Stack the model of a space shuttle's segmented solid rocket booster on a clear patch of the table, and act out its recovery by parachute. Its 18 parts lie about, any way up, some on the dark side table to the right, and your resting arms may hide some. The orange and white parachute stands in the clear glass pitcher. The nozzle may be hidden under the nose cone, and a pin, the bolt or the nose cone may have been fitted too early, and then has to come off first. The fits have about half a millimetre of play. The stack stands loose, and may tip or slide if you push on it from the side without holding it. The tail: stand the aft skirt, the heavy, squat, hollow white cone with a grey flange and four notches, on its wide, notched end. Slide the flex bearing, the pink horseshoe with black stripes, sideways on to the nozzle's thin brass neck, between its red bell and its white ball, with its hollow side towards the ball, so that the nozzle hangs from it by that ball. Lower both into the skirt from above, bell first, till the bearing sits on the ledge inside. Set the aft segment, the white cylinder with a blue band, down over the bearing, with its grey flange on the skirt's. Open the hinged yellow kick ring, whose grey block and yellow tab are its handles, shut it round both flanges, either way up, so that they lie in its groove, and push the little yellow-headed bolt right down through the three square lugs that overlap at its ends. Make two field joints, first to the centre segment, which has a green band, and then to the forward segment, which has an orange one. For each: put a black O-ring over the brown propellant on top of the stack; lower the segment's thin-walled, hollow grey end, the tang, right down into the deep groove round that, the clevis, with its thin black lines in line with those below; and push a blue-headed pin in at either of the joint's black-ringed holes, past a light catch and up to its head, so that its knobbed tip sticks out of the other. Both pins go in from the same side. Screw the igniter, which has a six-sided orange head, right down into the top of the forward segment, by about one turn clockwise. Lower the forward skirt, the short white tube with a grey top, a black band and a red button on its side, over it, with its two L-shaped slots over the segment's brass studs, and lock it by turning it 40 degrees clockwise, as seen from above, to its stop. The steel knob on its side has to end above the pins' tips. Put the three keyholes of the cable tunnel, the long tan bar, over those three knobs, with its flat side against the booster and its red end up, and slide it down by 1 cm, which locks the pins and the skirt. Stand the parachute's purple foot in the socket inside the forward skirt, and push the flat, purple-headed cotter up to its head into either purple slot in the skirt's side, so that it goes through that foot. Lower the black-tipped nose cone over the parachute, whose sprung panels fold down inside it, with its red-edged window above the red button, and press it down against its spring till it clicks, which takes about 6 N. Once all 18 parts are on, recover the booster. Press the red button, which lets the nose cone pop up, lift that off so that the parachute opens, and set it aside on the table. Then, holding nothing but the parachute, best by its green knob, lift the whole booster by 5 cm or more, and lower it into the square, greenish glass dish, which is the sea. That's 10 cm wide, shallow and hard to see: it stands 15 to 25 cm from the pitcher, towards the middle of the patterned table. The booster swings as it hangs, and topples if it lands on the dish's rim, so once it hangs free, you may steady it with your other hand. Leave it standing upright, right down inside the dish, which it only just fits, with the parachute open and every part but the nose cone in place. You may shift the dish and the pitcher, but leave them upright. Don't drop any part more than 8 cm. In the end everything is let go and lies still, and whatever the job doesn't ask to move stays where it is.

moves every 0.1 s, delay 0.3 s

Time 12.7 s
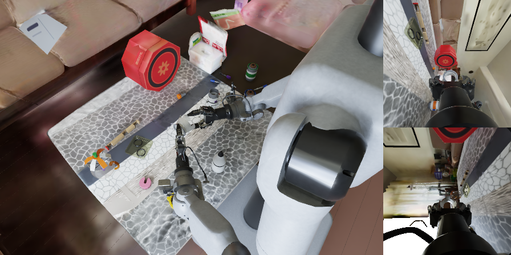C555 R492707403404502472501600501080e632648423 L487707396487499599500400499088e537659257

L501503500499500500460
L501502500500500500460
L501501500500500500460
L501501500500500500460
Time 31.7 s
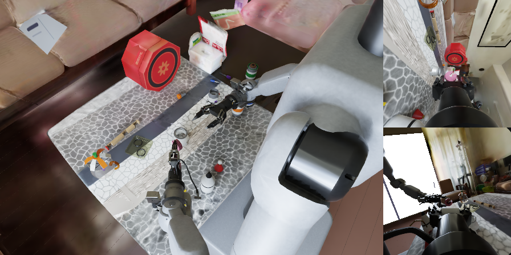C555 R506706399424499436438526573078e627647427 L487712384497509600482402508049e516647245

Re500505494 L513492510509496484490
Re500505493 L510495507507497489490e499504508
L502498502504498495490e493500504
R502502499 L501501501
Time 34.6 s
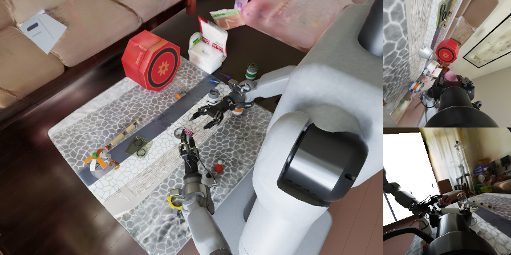C555 R501705395422499438440529575078e627649424 L495705391488488599448416483049e522654252

R494499496
R495499496
R494500496
R493500495
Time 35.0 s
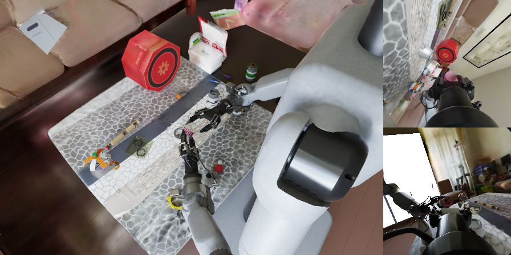C555 R498705393422498438440529575078e626650423 L495705391488488599448416483049e522654252

R493499495
R493500496
R496500497500500500460
R498500498500500500460
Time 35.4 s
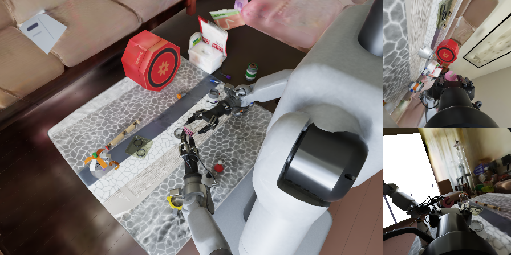C555 R496705391422498438440529575078e624651423 L495705391488488599448416483049e522654252

R499500500500500499460
R500500500500500500460
R500500500500500500460
R500500500500500500460
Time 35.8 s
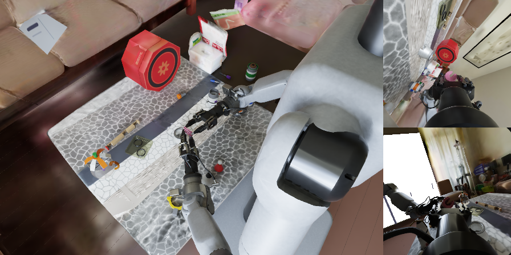C555 R495705390422499438440529575050e624651423 L495705391487488599448416483049e522654252

hold
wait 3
L500500500500500500522
L500500500500500500522
L500500500500500500520
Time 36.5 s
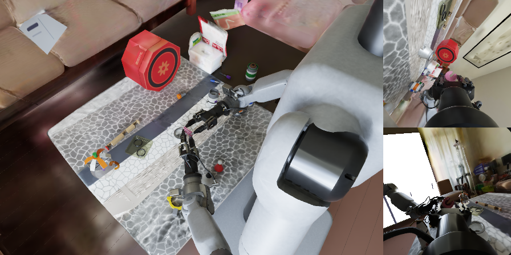C555 R495705390422499438440529575050e624651423 L495705391487488599448416483050e522654252

L500500500500500500507
hold
hold
hold
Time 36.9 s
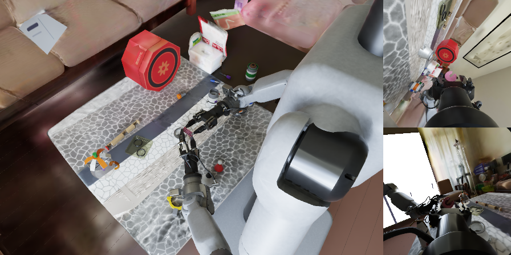C555 R495705390422499438440529575050e624651423 L495705391487488599448416483070e522654252

hold
L502502483
L504503467
L504509461499501504500
L504509466500502507500e485488489
L501511478501505517500e476494503
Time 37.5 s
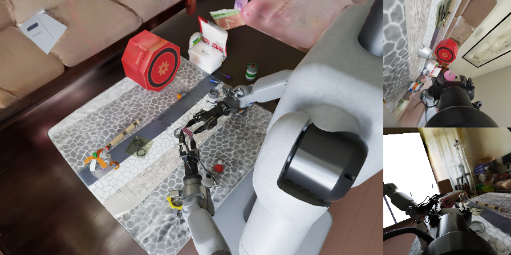C555 R495705390422499438440529575050e624651423 L495705383488487598449416483070e521652250

L504515490500510527500
R514505498506501495490 L498515497501510531500
R529510495511501491490 L496515497501509532500
R551515486516500485490 L497515497501509532500
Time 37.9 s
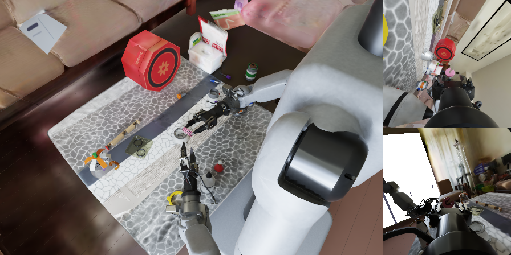C555 R496706391421501439441528576050e629648425 L496708376501483599474405484070e514650250

R561518480519500482490 L497514497502510532500
R566515478520500481490 L497514498502510532500
R564514476520501481490 L497514498501509533500
R559515475520498482490e531462505 L498513497502509533500
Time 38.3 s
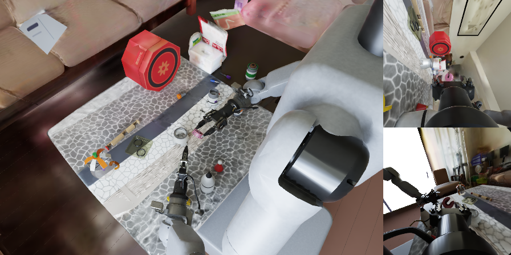C555 R513714391422530445449521583050e641637429 L496713374520485597514403482070e507650256

R554517474519495483490e520475501 L497512496502510532500
R533522477518488486490 L497512496501510532500
R519528475516481487490 L496512496501510532500
R500527479513479490490 L498511497502510532500
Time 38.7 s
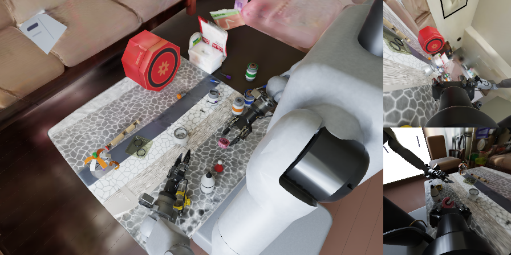C555 R539724384439569460450506586050e653624433 L494719373539498592559424474070e499648260

R493526481511478492490 L498511498502510532500
R491521488508483494490 L499511497502510532500
R495515492505489496490 L499510497503510532500
R499509497502495498490 L501508497502509528500
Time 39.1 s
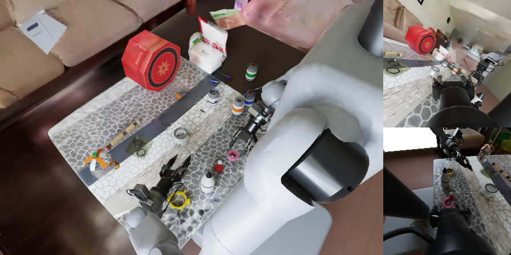C555 R541735376462583460427499568050e646630434 L492725372547518586583459463070e493643259

R501504498 L502506497502508523500
R501502499 L503504497502506516500e501496492
R501500498 L503503498501504511500e504499493
R501500498 L500501499500501505500
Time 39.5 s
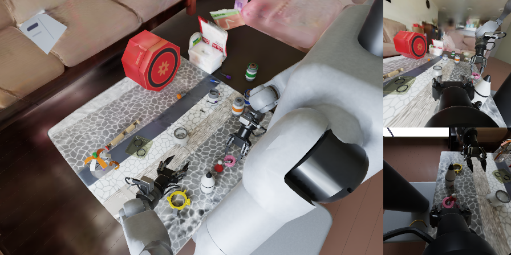C555 R540738375467585460422499563050e640634434 L490729371547533582588492453070e490639256

R501500498
R501500498
R501501498
R501500498
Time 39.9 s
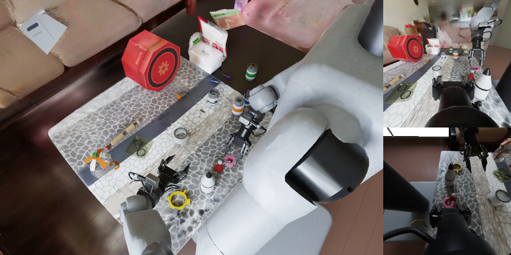C555 R540738375467585460422499563050e640635434 L491729371547537580586500450070e490638255

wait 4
R498501498
R496501497
R494501497
R494501499
R493501499
R492502500
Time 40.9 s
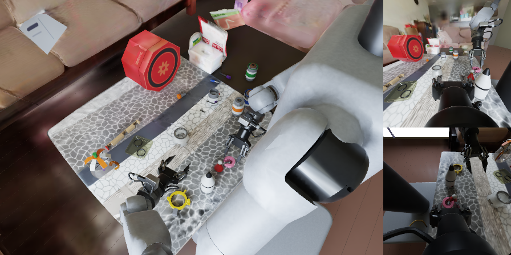C555 R539738374467585460422500563050e639636434 L491729371547538580586500450070e490638254

R491502501
R491501501
R491501501
R490501500
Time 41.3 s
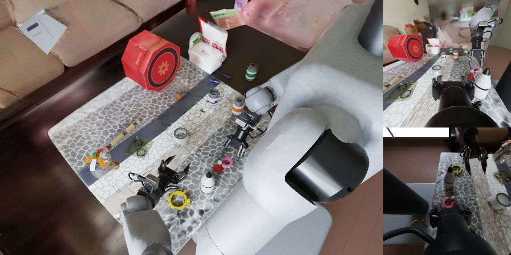C555 R536738373467585459422500563050e637637433 L491729371547538580586500450070e490638254

R491502501
R492501501
R494501502
R493501501
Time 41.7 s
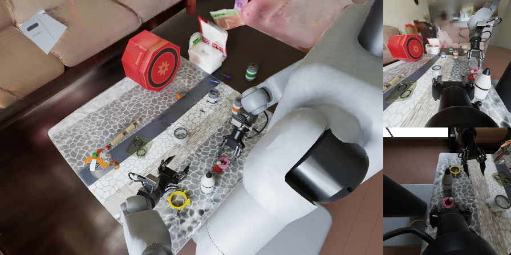C555 R532738373467585459422500563050e634639433 L491729371547538580586500450070e490638254

R493501501
R494501501
R496501501
R499501501
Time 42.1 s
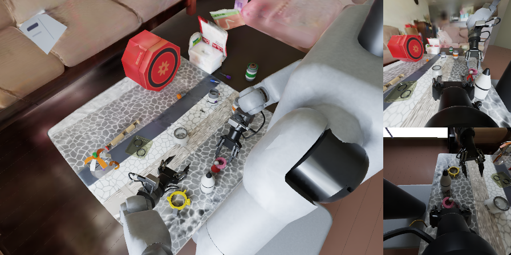C555 R529738372467585459422500563050e632640432 L491729371547538580586500450070e490638254

hold
hold
hold
hold
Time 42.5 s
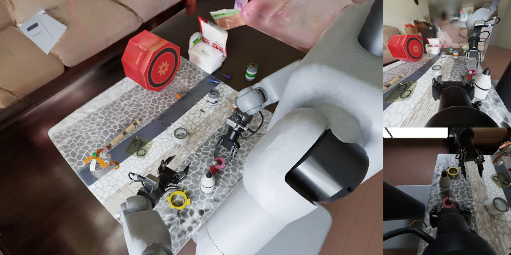C555 R529738373467585460422499563050e631641432 L491729371547538580586500450070e490638254

hold
R500502501
R500502501
R500501500
R500501499
R496501498
R492500498
R491500499
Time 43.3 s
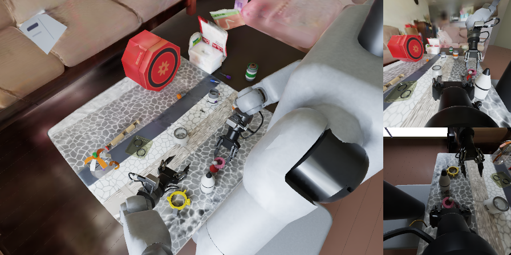C555 R529739373467586460422500563050e630641432 L491729371547538580586500450070e490638254

R492500501
R494500500
R493500500
R493500500
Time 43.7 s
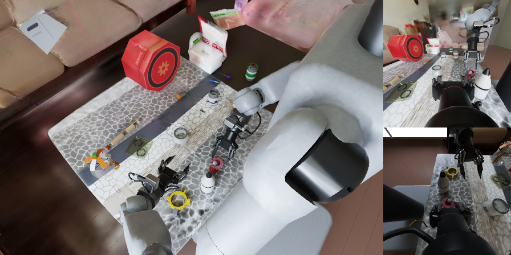C555 R526739372467585460422500563050e629643432 L491729371547538580586500450070e490638254

R494500500
R497500500
hold
hold
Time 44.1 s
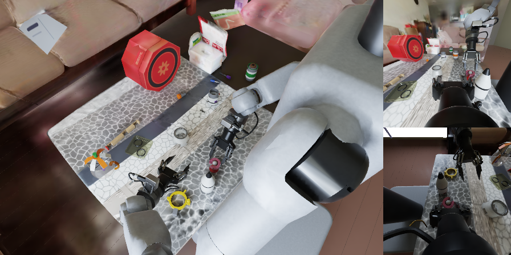C555 R523739372467585460422499563050e627643431 L491729371547538580586500450070e490638254

hold
R499494500
R499488500
R499475500
R498466501
R480464517500504501490
